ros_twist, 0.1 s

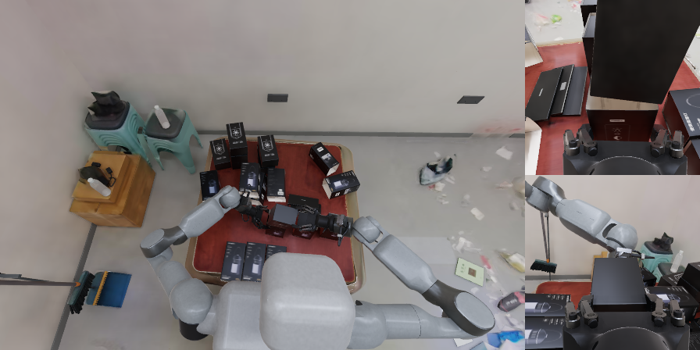R 378 -77 335, 25 88 -41, 97 -18 18, 67. L 420 -8 113, -13 -74 -66, -98 18 0, 74. Camera 10 46 1368, 48 0 -88, 5 -100 2

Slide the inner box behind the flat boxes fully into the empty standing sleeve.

right_twist: {linear: {x: 0.032, y: 0.021, z: -0.024}, angular: {x: -0.07, y: 0.13, z: -0.04}}
right_gripper: {position: 0.027}
left_twist: {linear: {x: 0.000, y: 0.000, z: 0.000}, angular: {x: 0.00, y: 0.00, z: 0.00}}
left_gripper: {position: 0.033}
